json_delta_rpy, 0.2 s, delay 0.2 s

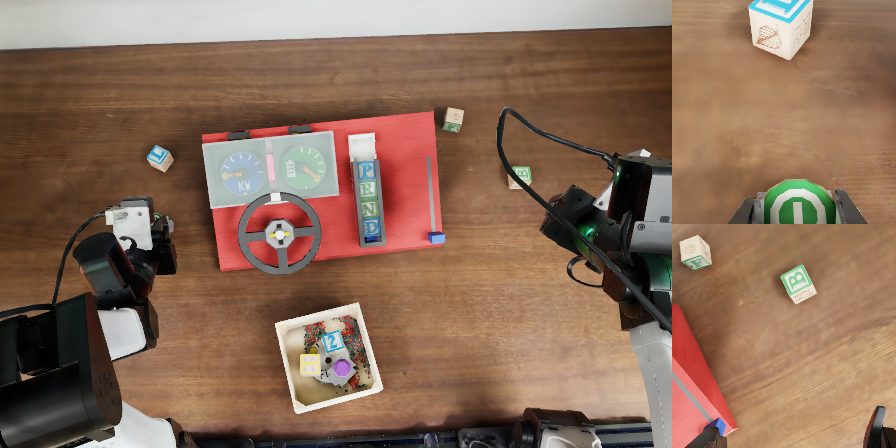R 288 -285 231, 60 -7 -80, -44 -86 -25, 50. L 372 314 35, 85 0 -52, 1 -100 3, 26. Camera 34 36 895, 36 -2 -93, -4 -100 1

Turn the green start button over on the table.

{"left": {"position": {"x": -0.8, "y": -0.2, "z": -0.6}, "grip": 0.53}}
